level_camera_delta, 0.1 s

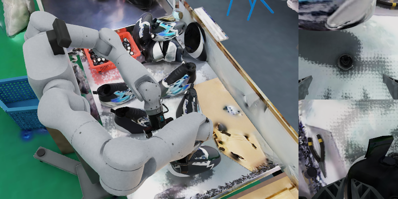R 107 979 395, -17 98 -9, -4 8 100, 5. L 65 1074 544, 28 79 -54, -88 0 -47, 83. Camera 1146, 0 81 59, 100 0 0

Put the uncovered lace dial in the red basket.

R500500500500500500495 L502506496500500500475
